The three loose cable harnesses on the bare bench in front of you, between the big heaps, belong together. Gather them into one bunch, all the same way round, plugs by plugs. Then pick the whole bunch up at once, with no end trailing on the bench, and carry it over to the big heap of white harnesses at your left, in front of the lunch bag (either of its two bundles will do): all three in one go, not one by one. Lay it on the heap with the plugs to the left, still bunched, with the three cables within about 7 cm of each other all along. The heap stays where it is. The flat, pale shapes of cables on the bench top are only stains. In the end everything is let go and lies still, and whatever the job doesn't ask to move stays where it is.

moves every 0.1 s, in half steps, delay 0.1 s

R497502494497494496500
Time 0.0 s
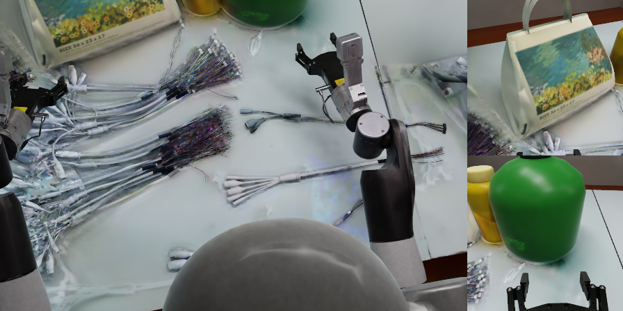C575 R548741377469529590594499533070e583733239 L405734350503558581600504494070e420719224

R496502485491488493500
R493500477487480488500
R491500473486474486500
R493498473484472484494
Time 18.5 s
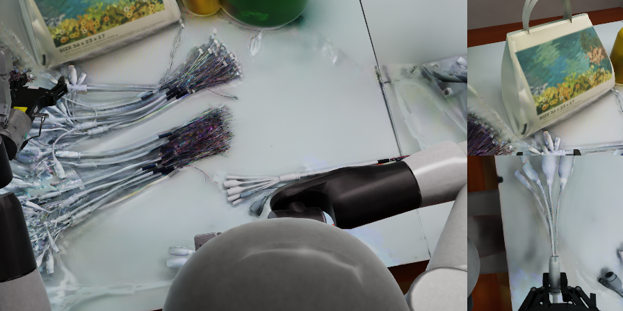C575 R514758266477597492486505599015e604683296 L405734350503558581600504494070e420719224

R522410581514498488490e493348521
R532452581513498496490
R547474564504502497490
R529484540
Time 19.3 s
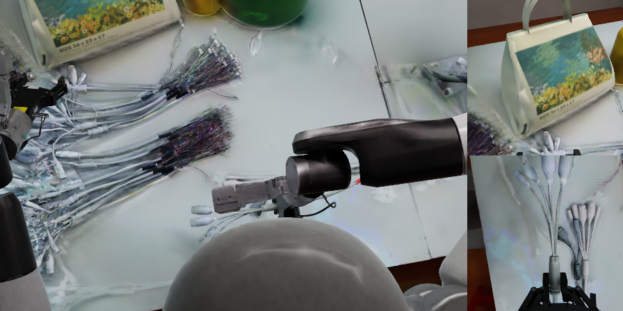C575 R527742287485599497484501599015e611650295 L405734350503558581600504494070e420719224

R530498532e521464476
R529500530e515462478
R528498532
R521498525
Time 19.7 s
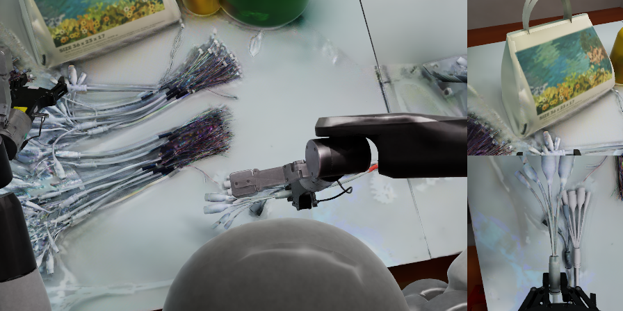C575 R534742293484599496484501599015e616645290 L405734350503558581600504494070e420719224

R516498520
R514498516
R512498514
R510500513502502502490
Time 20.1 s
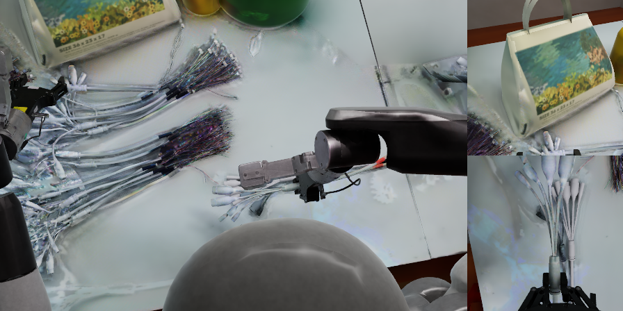C575 R537742297484599497484501599015e618644288 L405734350503558581600504494070e420719224

R510500513
R511500509
R507498509
R503498504
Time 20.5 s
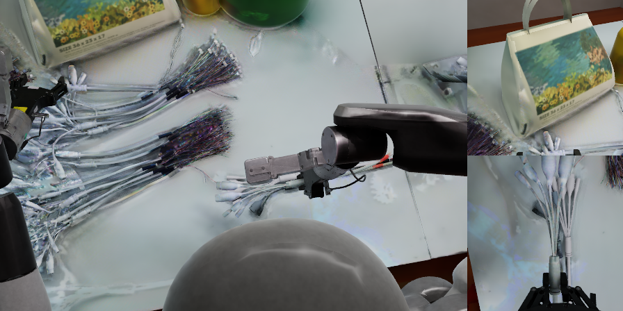C575 R539742299483599497485500599015e620643286 L405734350503558581600504494070e420719224

hold
hold
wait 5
R503518510500502502490
R506536521499504506490
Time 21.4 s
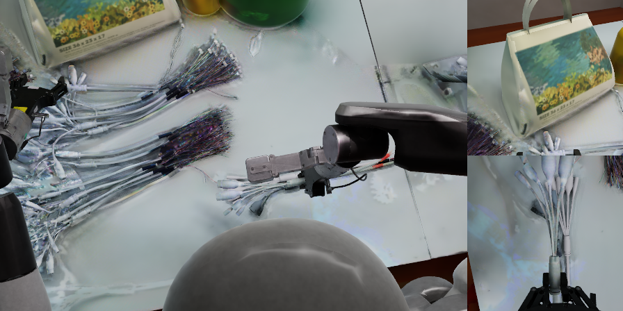C575 R539742299483598498485500599015e621644286 L405734350503558581600504494070e420719224

R509556525497508508490
R507566527497510508490
R508550517497506506490e512548501
R505546505497502506490e515552496
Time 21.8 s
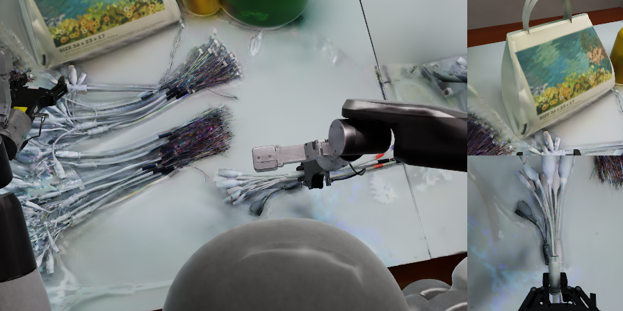C575 R540752305477597499489499599015e621649286 L405734350503558581600504494070e420719224

R498548502497504510490
R498544500497504510490
R500536500497502508490
R500530498
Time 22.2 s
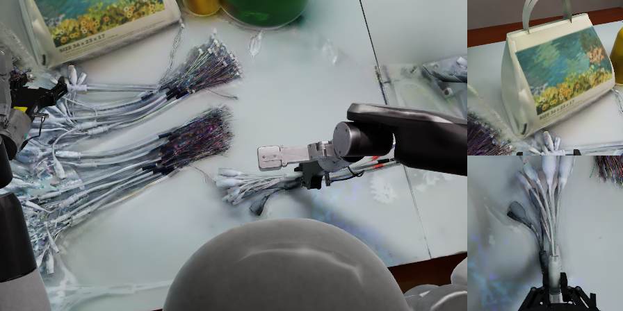C575 R539760306470595498491500600015e623656286 L405734350503558581600504494070e420719224

R500526498500502504490e506526497
R498520498e509526493
R500518496498500504490
R498518498498500504490
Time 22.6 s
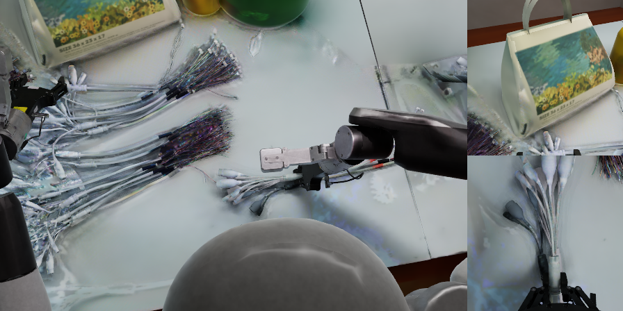C575 R539765306468595498491499600015e624660285 L405734350503558581600504494070e420719224

R500514498
R500512498
R498512498
R498510498500500502515
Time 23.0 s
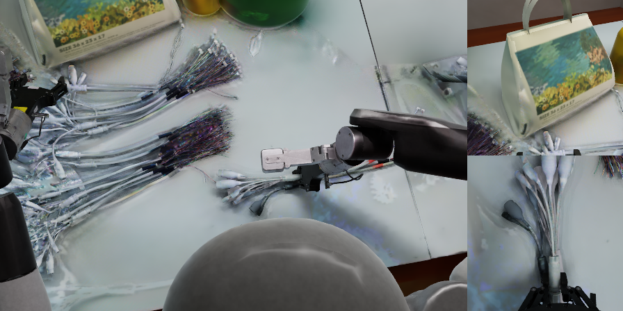C575 R539767306466594497491500600015e624661285 L405734350503558581600504494070e420719224

R500506498500500502515
R502504500500500500513
hold
hold
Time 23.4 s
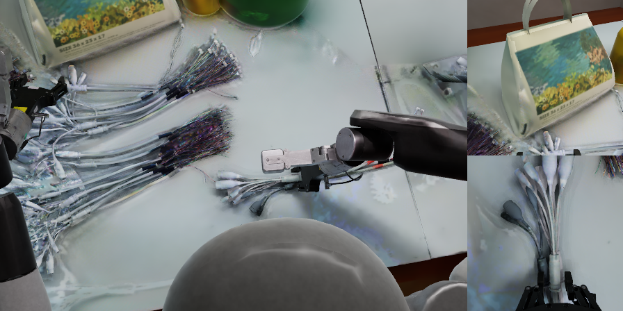C575 R539768306466594497491500600029e624661285 L405734350503558581600504494070e420719224

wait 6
R506476501500498500500 L525502491496508501500
R510450501500496500500 L550504484494516503500
R529448514502496502508 L565508478491522505500
R544460519501494504508 L567510476489524505500
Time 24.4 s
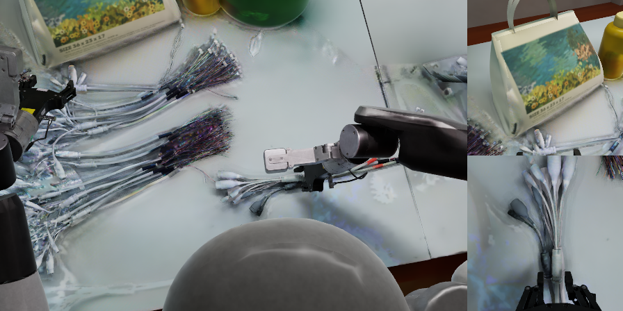C575 R541763306466594495488501599030e626660283 L412734349508561579599505486070e418718223

R554466521500494504505 L569508476489524505500
R534476516 L542504485494514503500
R536490519502500502507e522512464 L542502485496514503500
R552496516500496504507e527516459 L559504479491520505500
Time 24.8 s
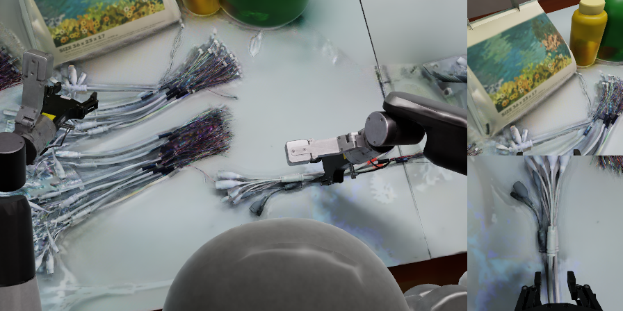C575 R550757309464593494484500599037e632658275 L423736344517566574596506473070e415716222

R564500518498498504505 L571506476489524507500
R539500513 L540502489496514503500
R539498513500500502508 L538502488496514503495e479480504
R553498514500496504507 L557506481491520505495e475474509
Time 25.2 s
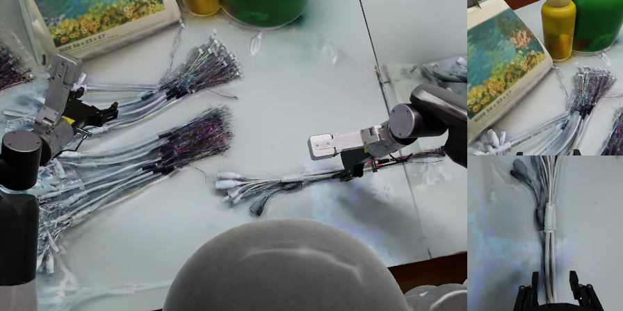C575 R559757311463592492481501598044e636660268 L435737341524570567591507460069e412713223

R564500522500498504505 L565504478491524507500
R564500522500498504508 L569502476491524505500
R564500520500496504507 L567504476491524507500
R564498520500496504505 L567504478491524507500
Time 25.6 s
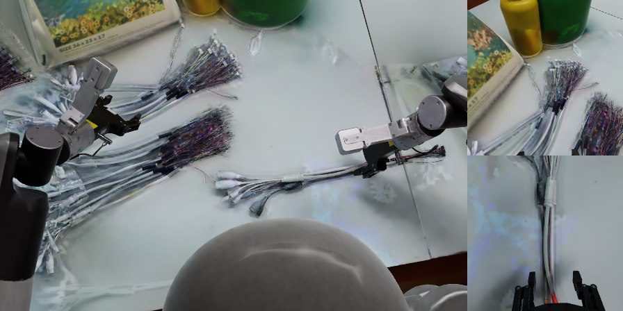C575 R571758314460591490477501597053e638661264 L448738336532575557583506445065e408709226

R564498520500498504508 L567504480491524505500
R562500520500498504508 L567504480491522505500
R562500520500496504505 L565504478491522507500
R541500511 L546500487496516503500
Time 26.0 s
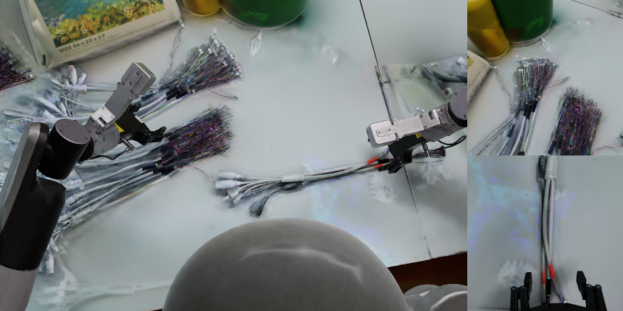C575 R584757318457590488474500596062e639661262 L462740331537581546573505432065e407706232

R539502509500500502507 L546502489496514503495
R551502512500496504507 L560508483493516505495
R563502516498496504505 L573508479493520505500
R539502511 L550502486496514503500e500482532
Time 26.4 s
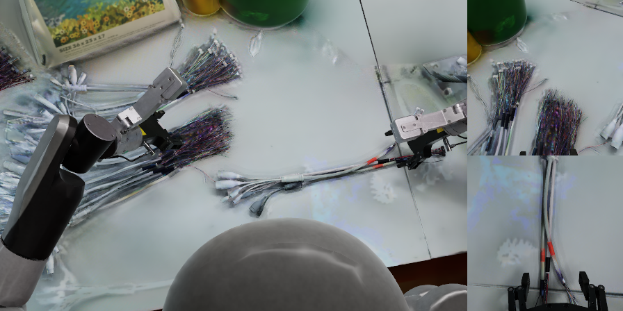C575 R594758321455588487471500596068e639661262 L473741327540584538564504424061e408703238

R516502504 L548504488495512505500e487460539
L552508486495514509500
L558510483497518510500e501454557
L539504491497512506500
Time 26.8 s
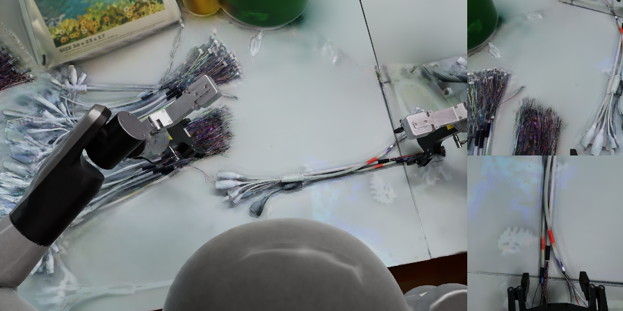C575 R597758322455588486471500596069e638661263 L485743323540587530556502417061e407696247

L544506489497512506500
L558510485495514505500
L571512480495516507500
L543506491497510506500
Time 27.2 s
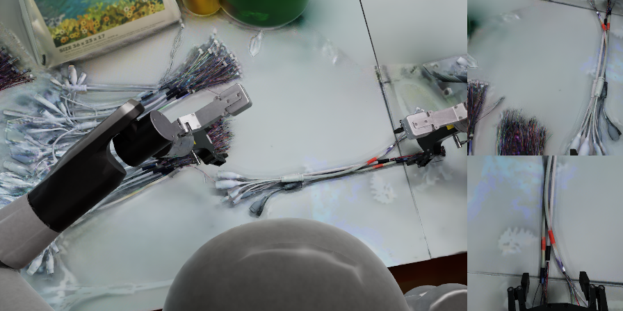C575 R597758322455588486470500596069e638661263 L496745320540589523548501412061e410691256

L543506491499510506495
L558512487497512508495
L571514480497514508500
L545508491499510506500
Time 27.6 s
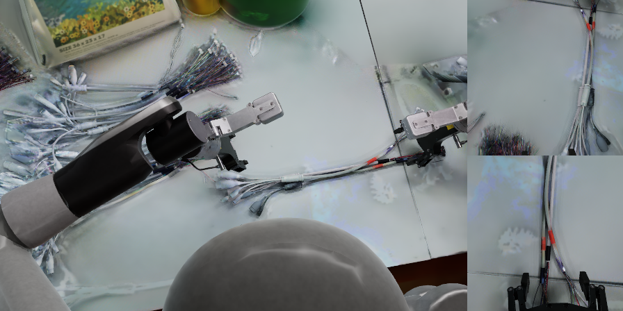C575 R597758322455588486470500596069e638661263 L507747317537591518541501409057e416687265

L546510487497510506500
L558514487497510508500e549478542
L569516482497512508500
L545508491499508506500
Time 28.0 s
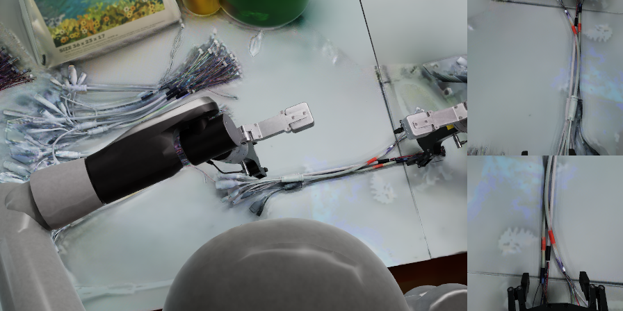C575 R597758322455588486470500596069e638661263 L518750314534593513534500406056e425683273

L546510487499508506500
L556514487499510508500e560478534
L567516482497512508500e570476535
L545510491499508506500
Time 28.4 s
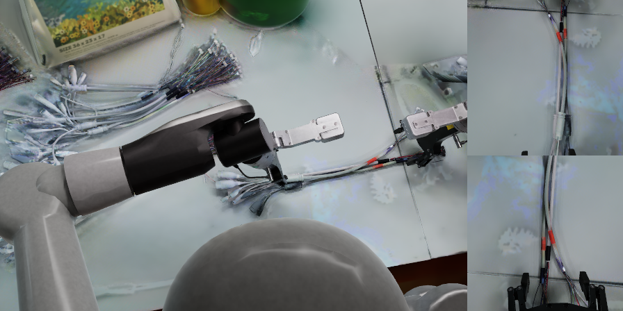C575 R597758322455588486470500596069e638661263 L529753311531595509528500404056e436681279

L537508492500506504500
L535510492500506504500
L533508490500508504500e542466517
L527506493500506504500e538456519
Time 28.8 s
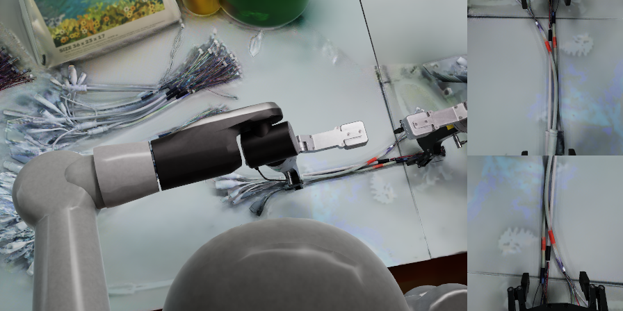C575 R597758322455588486470500596069e638661263 L538755309529596506523499403056e445679282

L518504504503504506500
L516504498
L515504496
L513504496498502502500e523464509
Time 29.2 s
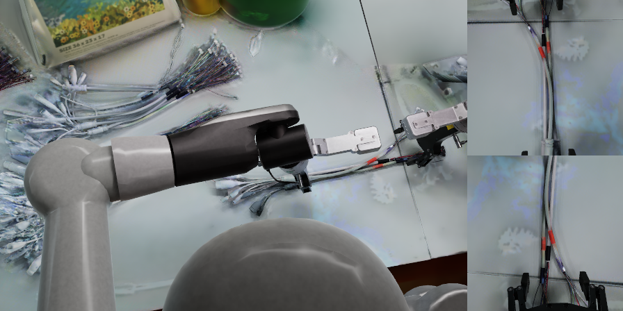C575 R597758322455588486470500596069e638661263 L542756308526596506521501402056e452674285

L515504496e527454509
L509502505503504504500
L506502501
hold
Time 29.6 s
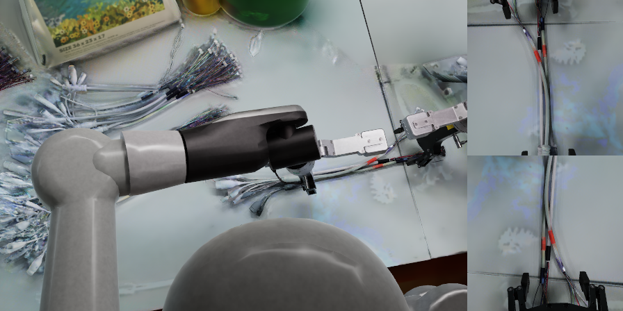C575 R597758322455588486470500596069e638661263 L544757307525597505520500402056e456669286

Le504488502
Le504488502
hold
hold
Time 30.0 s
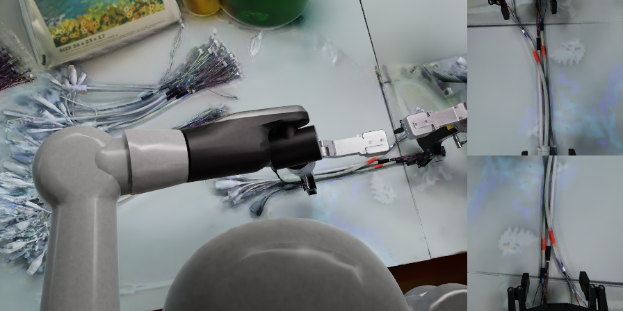C575 R597758322455588486470500596069e638661263 L544757307525597505519500402056e456668286

hold
R494510497 L508510501500500496500
R489518495 L516522502501500492500
R481530490 L522536501501500488500
R477538487 L528544501502500486500
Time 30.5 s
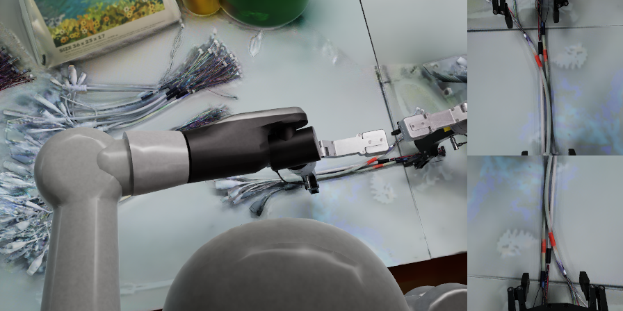C575 R596760321455588486471500596069e638661264 L547759308529595507519501402056e457669286

R485526488 L516530498499500492500
R489522493498498502500 L511526495499500494495
R490526497 L514528502501500494495
R493526495e497512506 L510532497499500496500
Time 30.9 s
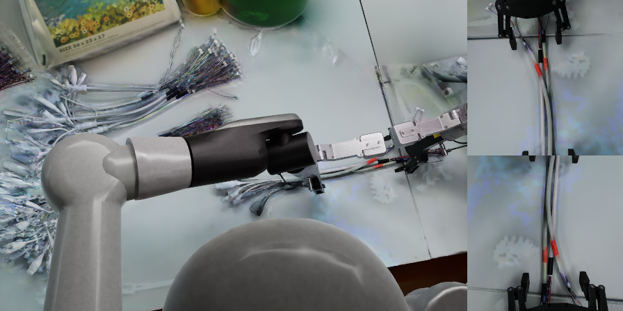C575 R593766320454588486470500596069e637662266 L551765309536593508519501402054e457674285

R495522495e498512502 L508524497
R497520496 L504520497e501528492
R496516500 L504518497e499528492
R496514501 L505516495
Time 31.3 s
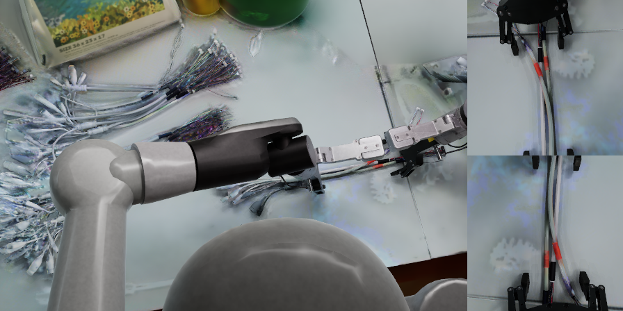C575 R592770319454588485470501596069e636664268 L552770309537593508519501402052e459678284

R496512500 L502514498
R498510500 L502510496
R498508500 L502510496
R498504502502500500484 L502506498500500500491e497514496
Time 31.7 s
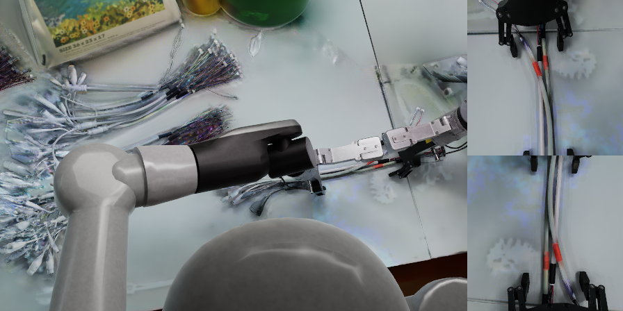C575 R592772319454588485470501595069e636664269 L552772309537593507520500402052e459681284

R498502502502500500484 L500502496500500500491e497512496
R500500500500500500489 L503500494498500498494
hold
hold
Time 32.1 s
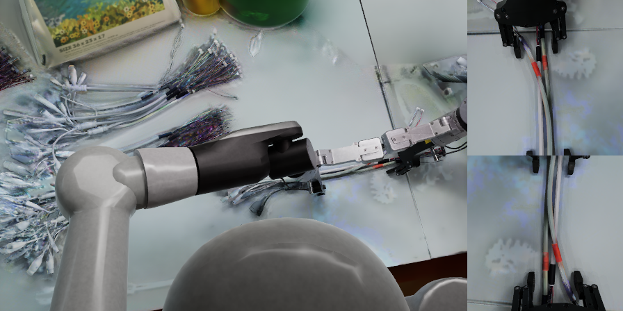C575 R591772319454588486470500596054e636664269 L553773309537593508519500402043e459682283

hold
hold
R500500500500500500487 L498500500500500500491
R500500500500500500487 L498500500500500500491
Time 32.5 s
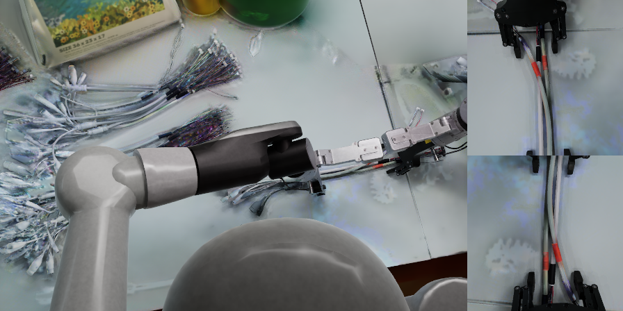C575 R591772319454588486470500596051e636664269 L553773309537592507519500402042e459682283

R500502500500500500480 L500502500500500500486
R500502500500500500486 L500502500500500500491
R498504500500500500480 L500504500500500500485
R498504502500500500487 L502504500500500500489
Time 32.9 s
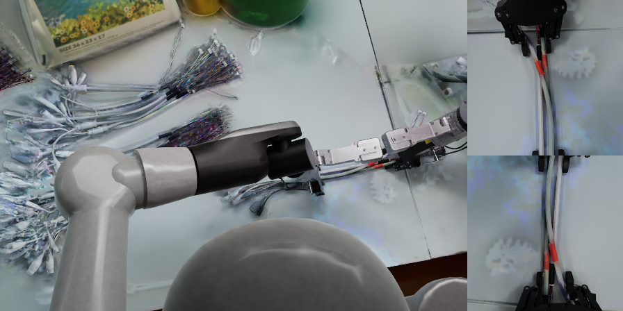C575 R592773319454588486470500596029e636664269 L552773309537593507519500402026e459682283

R500502500500500500474 L502504500500500500477e499514496
R500502500500500500479 L502502498500500500482e497512496
R500502500500500500481 L500500496498500500491
R500502500500500500482 L500500500500500500492
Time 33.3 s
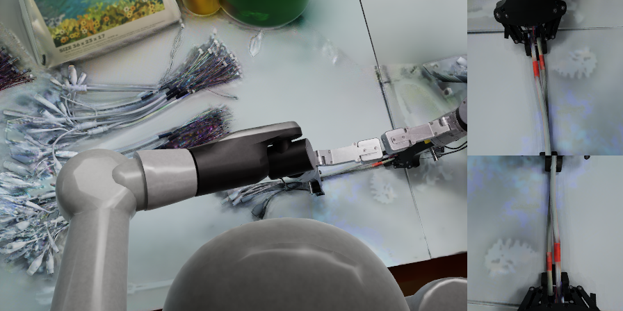C575 R591773319454588486470500595019e635664269 L553774309537593507519500402008e459684283

R500500500500500500482 L500500500500500500494
L500500500500500500494
L500500500500500500494
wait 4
L500498500500500500514
L500496500500500500513
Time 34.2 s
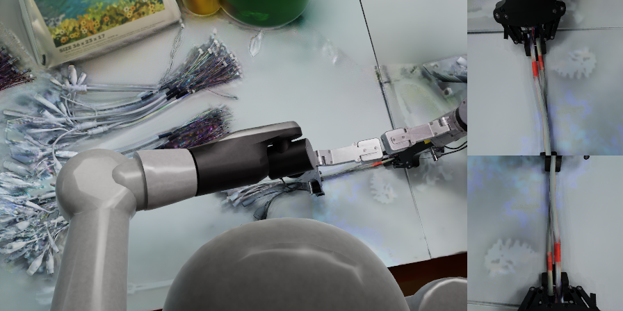C575 R591773319454588486470500595018e635664269 L553773309537593507519500402008e459684283

L500494500500500500524
L500492502500500500516
L496490501500500498522
L494490501500500498515
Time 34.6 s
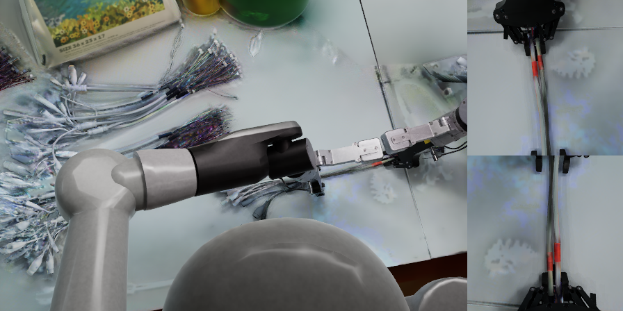C575 R591773319454588486470500595017e635664269 L552773309537593507519500402034e458683283

L484494498500498502519
L476496495499498506513
L469498490499498510507
L467498490499498510500
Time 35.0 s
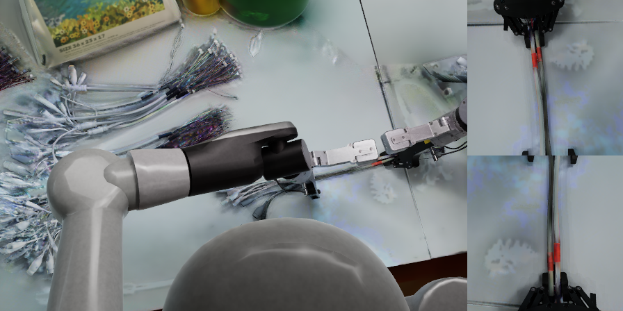C575 R591773319454588486470500595016e635664269 L548772307534594507520500402055e455683283

L473498491499498506500
L484498498
L488498497500498504500
R502500502500502500488 L486498496
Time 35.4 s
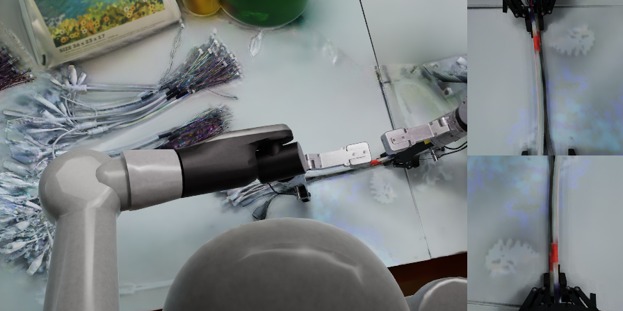C575 R591773319454588485470500595013e635664269 L543772306530595507521500402056e453683283

R502500502500502500488 L487498494498498504500
R502500502502500500488 L484498496
L488498497500500502500e497480506
L486498496500500504500e499476508
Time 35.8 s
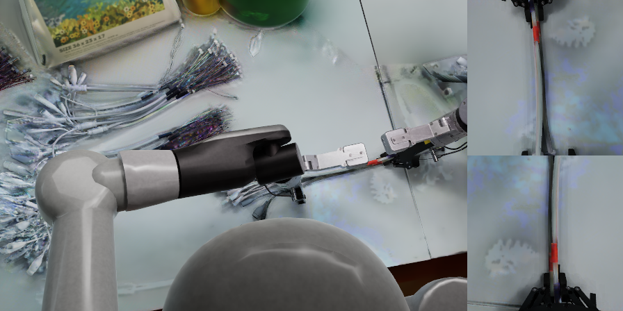C575 R591773319454588486470500596013e635664269 L540772304527596505522499403056e452682283

L488498501
L496498498
hold
hold
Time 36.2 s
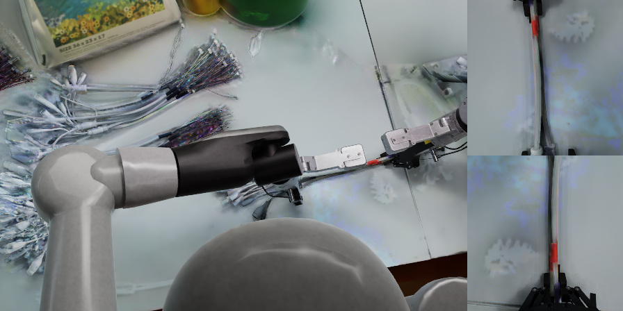C575 R591773319454588486470500596013e635664269 L539772304526596505522500402056e451680283

hold
L497502506502498502494
L497506508500498502494
L502506502500500500485
L504504500500502498487
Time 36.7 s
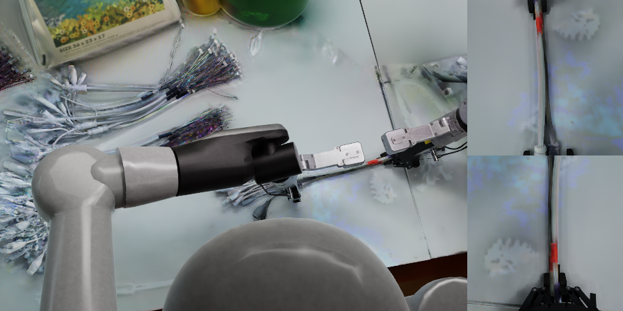C575 R591773319454588486470500596013e635664269 L538773305525597506523500403049e452680283

L504502499500502498483e505486505
L500502498500500500489e507484505
L500502498500500502464
L500500498500500502466
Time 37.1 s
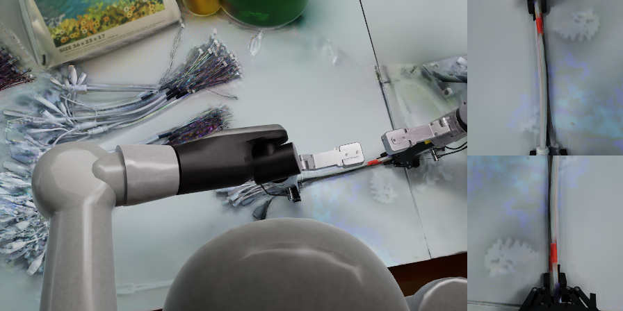C575 R591773319454588486470500595013e635664269 L538773305525597506523500403034e452678284

L500500498500500500467
L500502500500500500467
hold
hold
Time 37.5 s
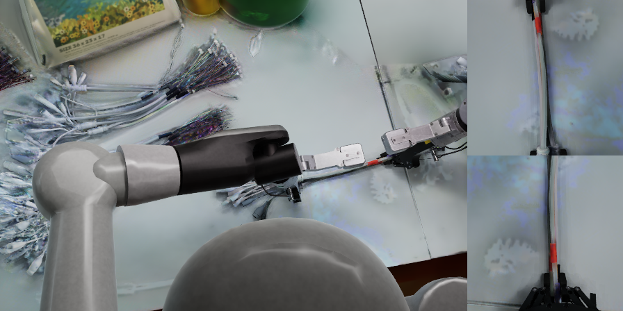C575 R591773319454588486470500595012e635664269 L538773305525597506523500403034e452678284

hold
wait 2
R498488500 L498488500
R496474500 L498474500
R494454501 L496454501
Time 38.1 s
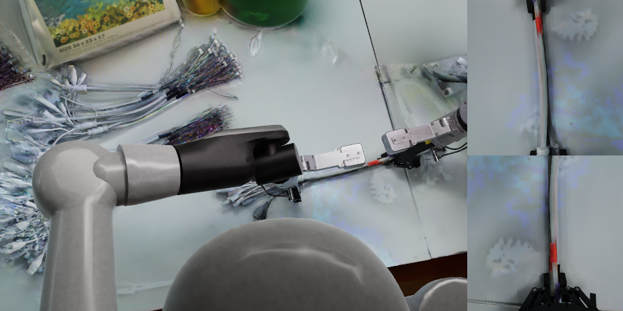C575 R592772319454588486470500596012e636664268 L538772304525597506523500403033e452677284

R492442503 L494442503
R491438505 L494438503
R491438505 L494438501e487448506
R492438503 L494438501e489438507
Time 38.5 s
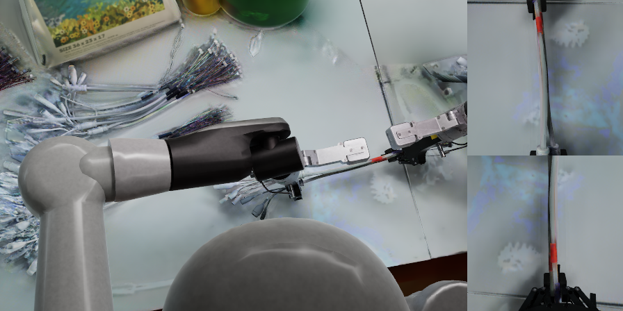C575 R591761318454588485470501596012e639662263 L538761304525597505523499403033e449672285

R490438503 L489438507
R492462503 L493462505
R495486505 L498484504
R498496500 L498496498
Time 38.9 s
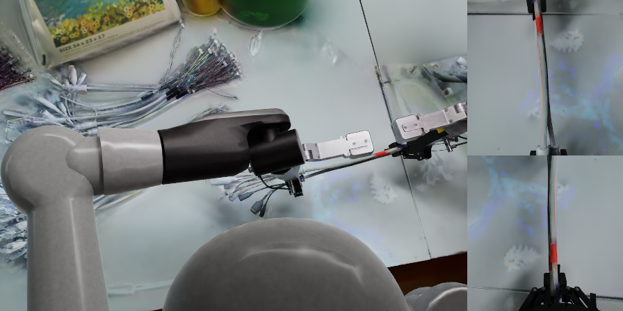C575 R590752319454588486471500596012e640662258 L536752305525597506523500403033e448664286

R498496500
R498498502
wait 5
R478496499 L478496501
R456492501 L455494503
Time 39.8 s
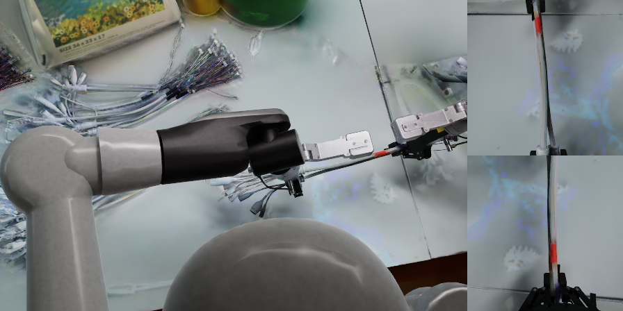C575 R589752319454588486471500596012e640662259 L536752304525597506523500403033e446663285

R436490500500502500490 L437492506
R430490499 L429492503500502500490e449446486
R434490500 L433492504e458440485
R432490500 L430490510
